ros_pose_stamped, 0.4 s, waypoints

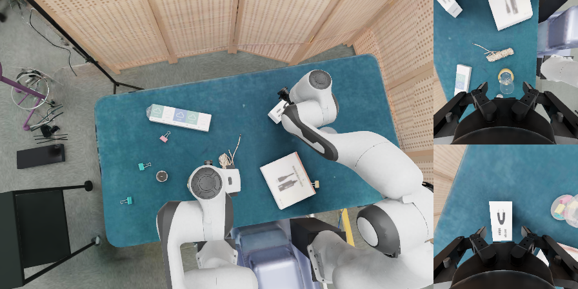R 629 -103 101, 1 2 -100, -78 -62 -2, 85. L 327 251 294, -2 -1 -100, -100 -3 2, 85. Camera 351 231 1181, 12 -1 -99, -6 -100 0
right_pose: {position: {x: 0.6290, y: -0.1026, z: 0.1015}, orientation: {x: -0.901, y: 0.433, z: -0.003, w: 0.010}}
right_gripper: {position: 0.0849}
left_pose: {position: {x: 0.3268, y: 0.2510, z: 0.2941}, orientation: {x: 0.718, y: -0.696, z: -0.006, w: 0.011}}
left_gripper: {position: 0.0849}

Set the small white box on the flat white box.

right_pose: {position: {x: 0.6428, y: -0.0985, z: 0.0915}, orientation: {x: -0.909, y: 0.416, z: 0.000, w: -0.001}}
